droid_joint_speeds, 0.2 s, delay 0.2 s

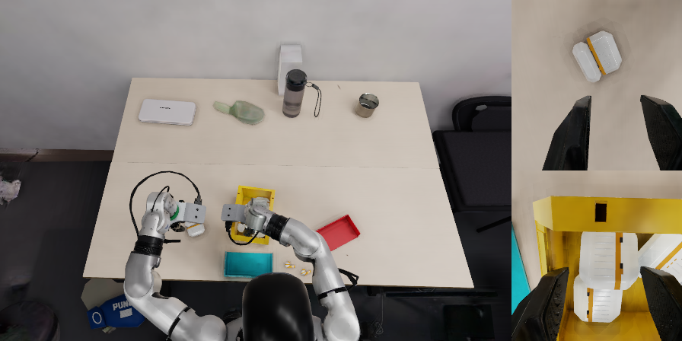R joints -102 -7 83 44 46 60 46, 311 48 42, 2 20 -98, 98 -19 -2, 53. L joints -80 71 -58 23 -4 5 -91, 310 235 115, -2 -13 -99, -99 14 0, 37. Camera 49 33 998, 43 -2 -90, -6 -100 -1

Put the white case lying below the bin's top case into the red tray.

[0.01, 0.02, 0.02, 0.09, -0.03, -0.05, 0.09, 0.65, 0.00, 0.00, 0.00, 0.00, 0.00, 0.00, 0.00, 0.54]
